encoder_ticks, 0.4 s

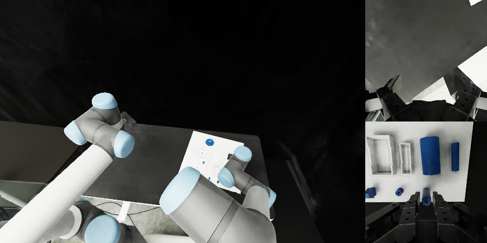R joints -219 -104 148 -134 -90 -23, 300 -321 58, 0 0 -100, -27 -96 0, 22. L joints -204 -117 115 -90 -89 18, 336 247 307, 3 0 -100, -68 -74 -2, 85. Camera -127 -43 964, 70 1 -71, 3 -100 3
-442,862,3731,529,1022,1782,22,-279,721,3362,1025,1033,2252,85

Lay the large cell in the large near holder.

-425,870,3667,584,1022,1781,29,-279,721,3362,1025,1033,2252,85
